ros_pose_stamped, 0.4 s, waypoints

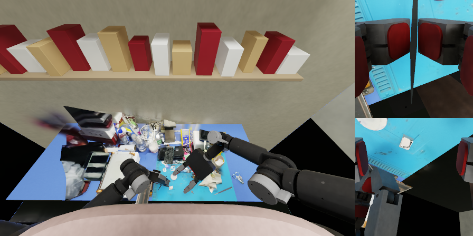R 288 -19 83, -27 53 -80, -83 -55 -10, 104. L 289 92 51, 8 -25 -96, -31 -93 22, 8. Base. Camera 79 0 939, 66 0 -75, 0 -100 0
right_pose: {position: {x: 0.2879, y: -0.0190, z: 0.0831}, orientation: {x: -0.844, y: 0.434, z: 0.253, w: 0.186}}
right_gripper: {position: 0.1040}
left_pose: {position: {x: 0.2889, y: 0.0917, z: 0.0511}, orientation: {x: 0.980, y: -0.150, z: 0.059, w: 0.120}}
left_gripper: {position: 0.0076}
base: {forward: 0.0000, left: 0.0000, turn_left: 0.000}

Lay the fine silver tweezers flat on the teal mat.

right_pose: {position: {x: 0.2951, y: -0.0207, z: 0.0787}, orientation: {x: -0.806, y: 0.488, z: 0.286, w: 0.174}}
right_gripper: {position: 0.1060}
left_pose: {position: {x: 0.2894, y: 0.0983, z: 0.0196}, orientation: {x: 0.980, y: -0.153, z: 0.060, w: 0.114}}
left_gripper: {position: 0.0071}
